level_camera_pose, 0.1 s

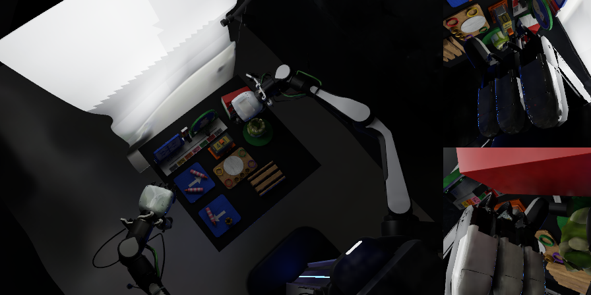R 91 1345 522, 14 94 -31, 91 0 42, 35, tips 40 102 68, 43 41 74, 23 74 5, 38 72 -9, 49 71 -26. L -167 1223 150, 61 79 -9, 15 -1 99, 43, tips 33 -106 75, 34 -37 78, 17 -76 7, 31 -76 -4, 42 -79 -24. Camera 1392, 0 96 28, 100 0 0
R523836381514594469591500542035t500500500i500500500m500500500r500500500l500500500 L458806288561579491515499599043t500500500i500500500m500500500r500500500l500500500

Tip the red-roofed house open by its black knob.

R522837381514594469591500542030t500501500i500499500 L458806288561579491515499599040
